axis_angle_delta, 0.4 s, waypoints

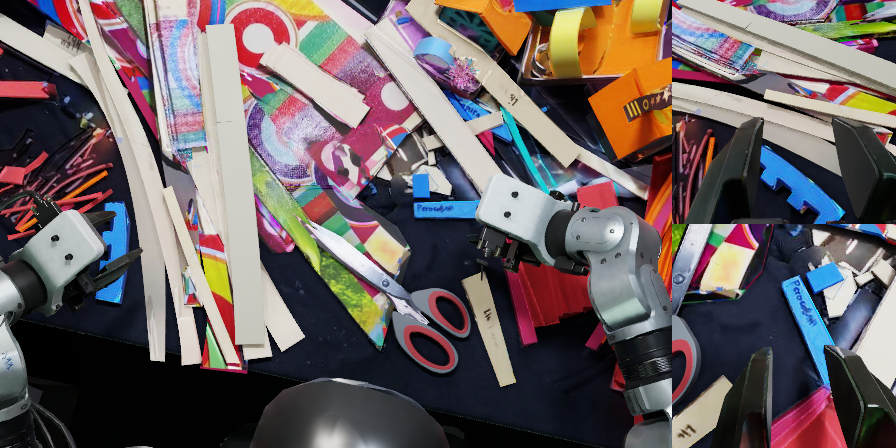R 315 -80 53, 11 64 -76, 99 -16 0, 28. L 208 272 96, 64 -47 -61, -65 -75 -11, 40. Camera 105 26 953, 19 5 -98, 23 -97 0

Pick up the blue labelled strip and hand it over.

right position: 1.7 0.9 0.1; rotation: -0.33 -0.14 0.93 8.4; gripper: 2.7
left position: 0.0 0.0 0.0; gripper: 4.0
